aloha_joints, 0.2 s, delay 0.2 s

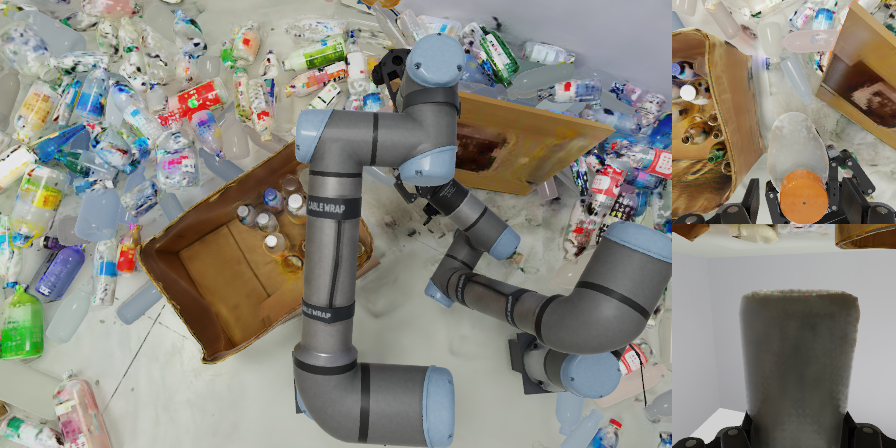R joints -37 -117 -125 68 82 179, 513 99 512, 70 71 11, -71 70 0, 55. L joints -98 -99 -63 -108 90 -29, 514 101 627, 0 0 -100, 36 -93 0, 61. Camera 211 261 1550, 15 -1 -99, -8 -100 0
[-1.707, -1.722, -1.103, -1.888, 1.567, -0.509, 0.70, -0.640, -2.047, -2.180, 1.192, 1.429, 3.119, 0.62]

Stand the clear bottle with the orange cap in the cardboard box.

[-1.707, -1.722, -1.103, -1.887, 1.567, -0.509, 0.00, -0.640, -2.047, -2.179, 1.192, 1.429, 3.118, 0.17]
